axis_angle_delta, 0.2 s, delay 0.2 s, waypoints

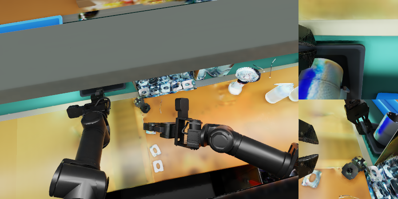R 363 63 104, 40 60 -69, 3 -77 -64, 23. L 591 252 13, 66 0 -75, 75 1 66, 6. Camera 177 87 991, 32 -6 -95, -19 -98 0

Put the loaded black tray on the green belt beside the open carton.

right position: 0.0 0.0 0.0; rotation: 0.13 0.10 -0.99 0.8; gripper: 2.4
left position: -0.2 0.0 0.0; rotation: 0.36 0.93 0.04 1.1; gripper: 2.0
